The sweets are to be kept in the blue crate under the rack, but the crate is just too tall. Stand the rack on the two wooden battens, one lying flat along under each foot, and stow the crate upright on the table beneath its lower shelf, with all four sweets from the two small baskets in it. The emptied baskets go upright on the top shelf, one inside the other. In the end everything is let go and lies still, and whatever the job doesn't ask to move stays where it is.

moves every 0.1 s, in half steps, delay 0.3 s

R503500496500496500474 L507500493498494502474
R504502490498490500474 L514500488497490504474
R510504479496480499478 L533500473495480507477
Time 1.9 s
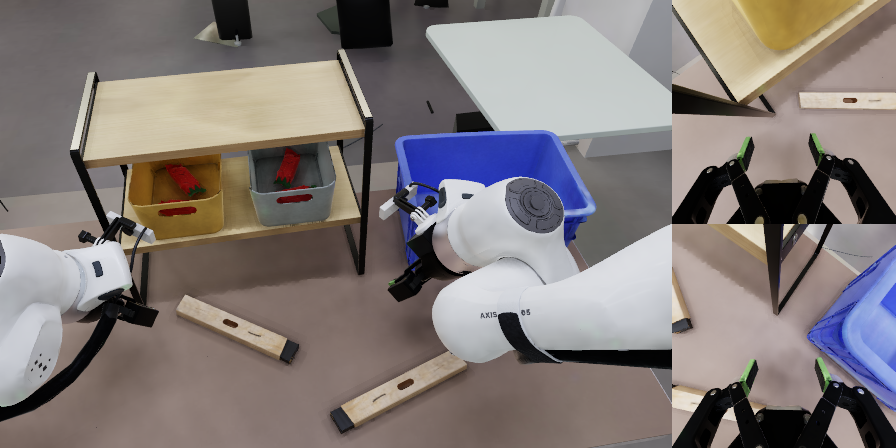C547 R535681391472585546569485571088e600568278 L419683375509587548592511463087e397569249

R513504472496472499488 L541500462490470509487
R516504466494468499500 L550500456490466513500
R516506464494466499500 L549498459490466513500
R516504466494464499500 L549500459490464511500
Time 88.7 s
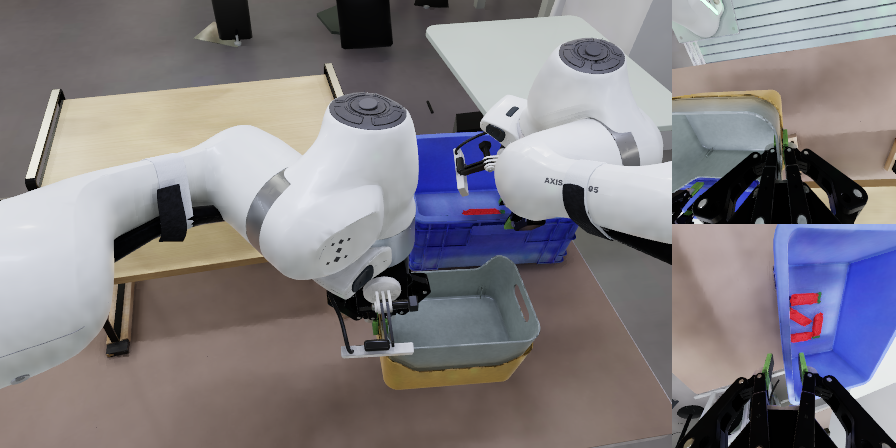C547 R576664406498597526495474597043e602568277 L517655347509600501401509493006e419575271

R499510504500498500460 L456452483500488500493
R500500502500500500462 L456450483500486500493
R500498500500500500472 L458448483500484502493
R500498500500500500481 L462448488500484500493
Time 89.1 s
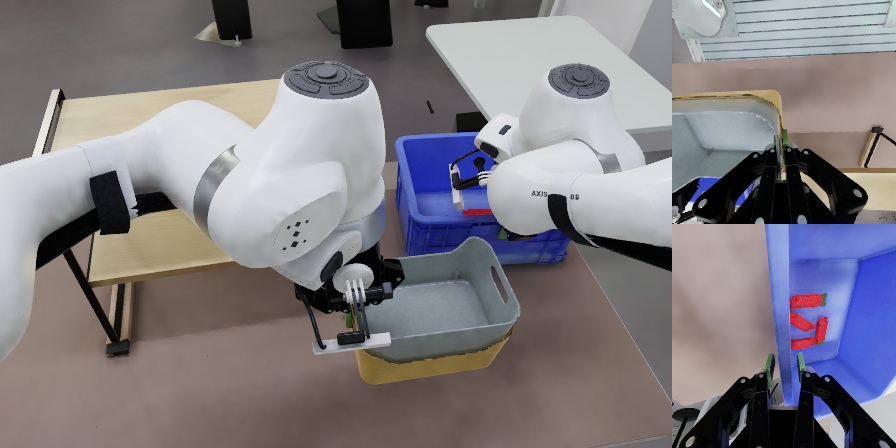C547 R577673408498597526494474596034e601568283 L508645344508600502402508485006e412571263

R500498500500500500486 L461446490500484500493
R500482500500500500486 L462444488500482500493
R500466500500500500486 L465444488500480500493
R495460481500504500490 L469442491500480500493
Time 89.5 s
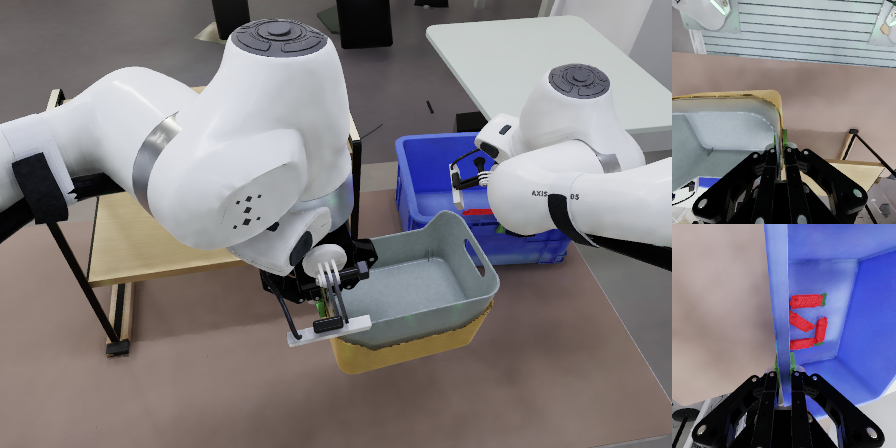C547 R577673408498597526494474596015e601568283 L500633341508600503404508474006e406570257

R490464464502510500490 L466440494498480500493
R485482443502516498490 L466438494498478500493
R486490437502518498490 L470440495500476500493
R487496433502518498490 L473438493500476502493
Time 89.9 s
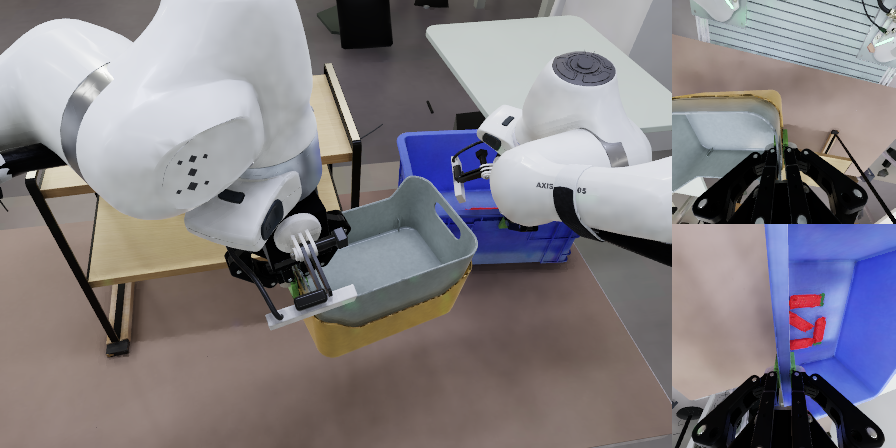C547 R576668406498597525497475597015e602568279 L492621338508600504409509460006e402569252

R486492437502518498490 L470438495500476502493
R486492435502518498490 L470440499500476502493
R486494437502518498490 L469442501500476500493
R486494437502518498490 L469448505500474500493
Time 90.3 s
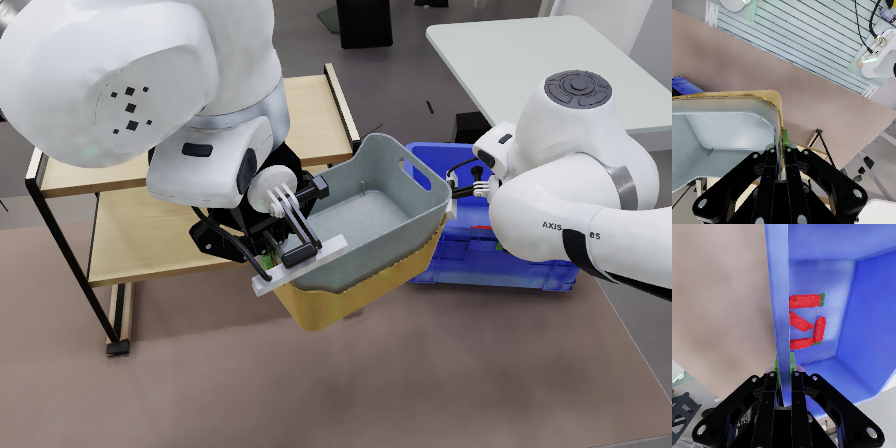C547 R572667392501597525509475596015e604570268 L486608337507600505417508444006e400569250

R484494435502518498490 L466452509500472500493
R484492435502518498490 L465462515500472502493
R484494435502518498490 L464464520500470502493
R484494435502518500490 L463472526500468502493
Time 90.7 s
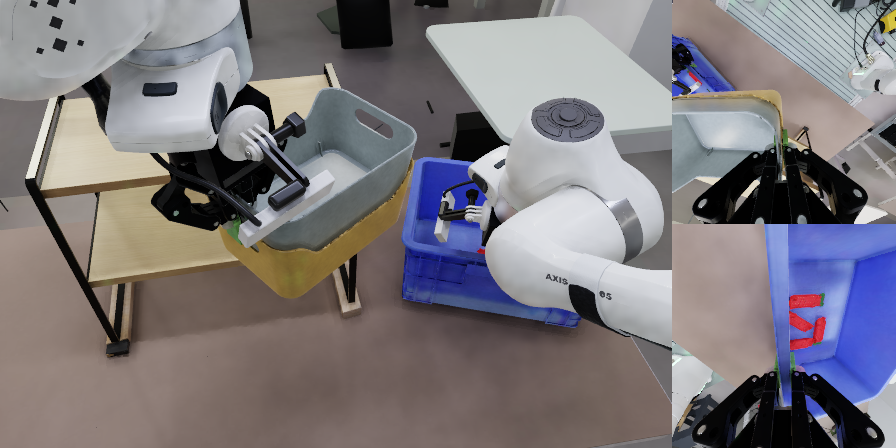C547 R569668378505597524522475594015e605573256 L479597338506600506430509430006e400569250

R482494436502518500490 L463474528500470500493
R484494435502518498490 L462482532500468500493
R484496435502518498490 L459486538500466500493
R482494436502512498490 L458494544500466502493
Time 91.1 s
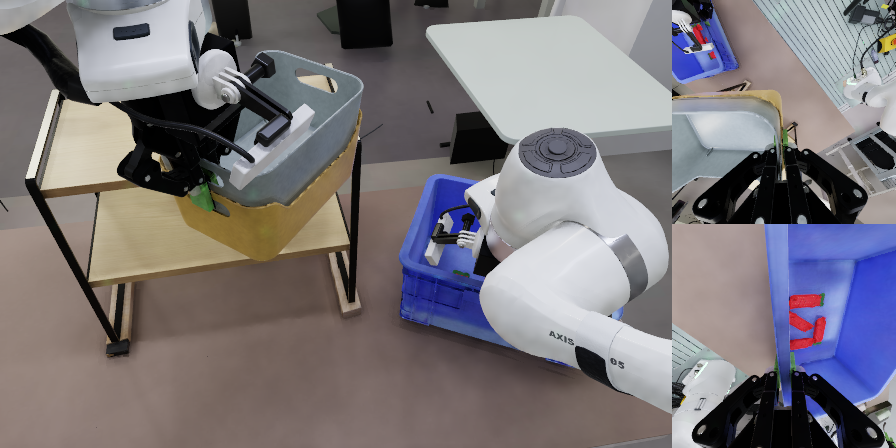C547 R565668364508597523534476591015e608578244 L472590342504600507447508415006e401569253

R480494436502508498490 L458498548500464500493
R476494437502502498490 L457502550500462500493
R475494441 L455504551500462500493
R471494443502490500490 L457504554502464502493
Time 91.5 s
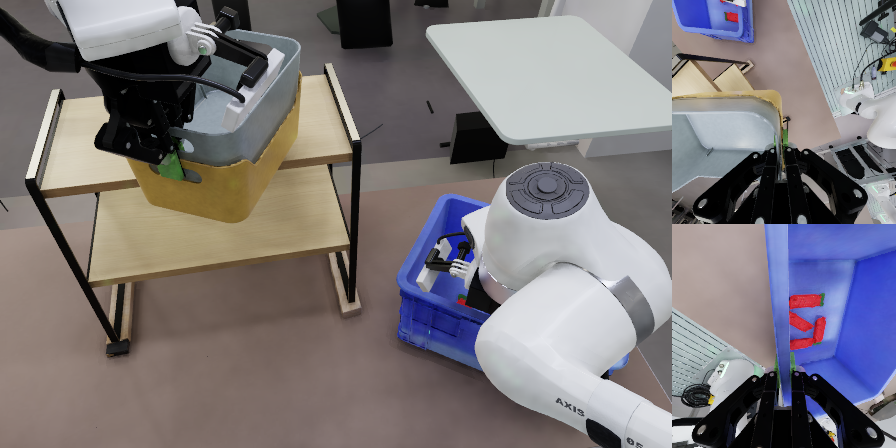C547 R561668350511597522544475587015e612584235 L463588350502600508471508405006e402569256

R469496442502484500490 L457506554500464502493
R465496444502478500490 L457506554500464500493
R466496446502474498490 L459506554500466500493
R462494449502470498490 L471516554502478500493
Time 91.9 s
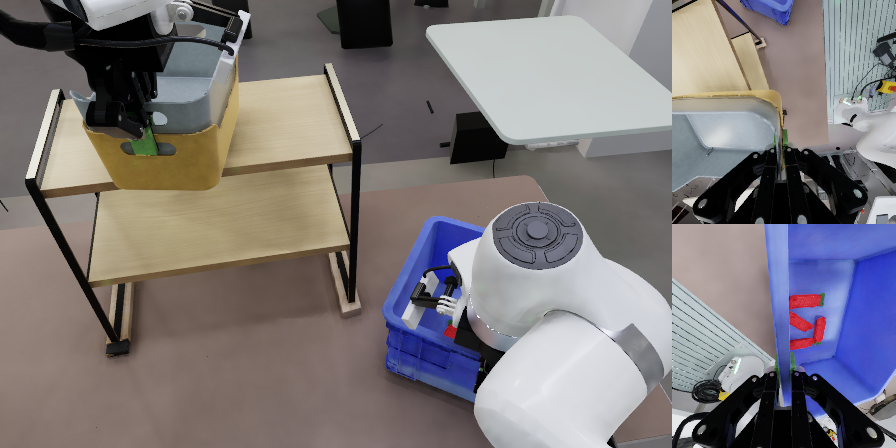C547 R555668337510597522539476589015e620591229 L453589361499600508499508400006e403570261

R459494451502468500490 L483526554502490500493
R454494458502468500490 L492524535
R453496464502472500490 L496514513
R448496473502476500490 L500504498500502500523
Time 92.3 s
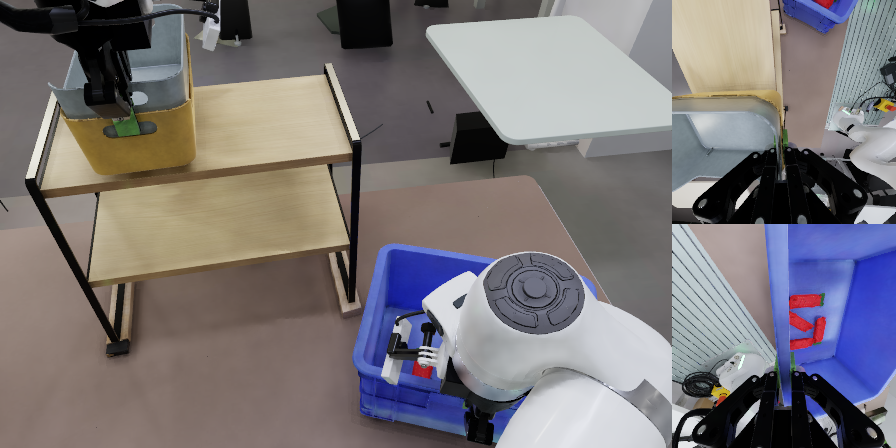C547 R547668325505597524519476595015e630595230 L446592372498600508519508402006e404571267

R443494478502480500490 L500506500500500500523
R438492486502484500490 L499506504500500500523
R437494490502486498490 L500504502500500500513
R434496497502490498490
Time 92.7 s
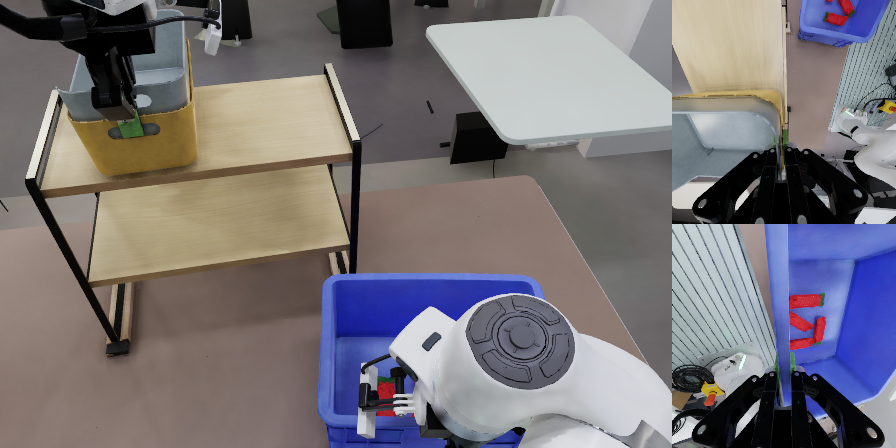C547 R537668317499597524499476597015e634593235 L445594375498600508519508402012e405571268

R431494503502494500490
R430492509
R430492509502498500490
R428494508502496498490
